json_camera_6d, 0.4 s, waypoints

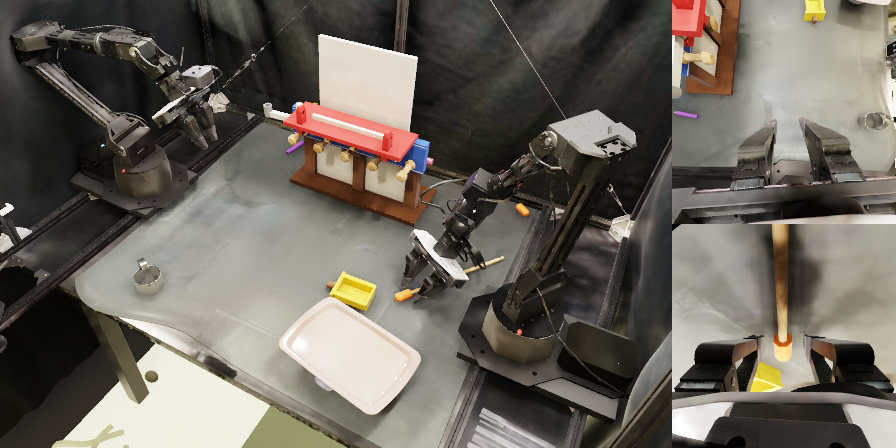R 154 140 1091, -46 78 42, 43 61 -66, 36. L -280 -183 1157, 52 76 38, -39 61 -69, 29. Camera 855, 0 -74 -68
{"right": {"position": [0.154, 0.140, 1.091], "rotation": [0.774, 0.120, 0.621, 0.434, 0.614, -0.659], "gripper": 0.036}, "left": {"position": [-0.280, -0.183, 1.157], "rotation": [0.757, -0.213, -0.618, -0.392, 0.609, -0.690], "gripper": 0.029}}

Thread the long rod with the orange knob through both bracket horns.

{"right": {"position": [0.153, 0.144, 1.093], "rotation": [0.771, 0.115, 0.627, 0.441, 0.613, -0.655], "gripper": 0.037}, "left": {"position": [-0.280, -0.183, 1.157], "rotation": [0.757, -0.212, -0.618, -0.392, 0.610, -0.689], "gripper": 0.030}}
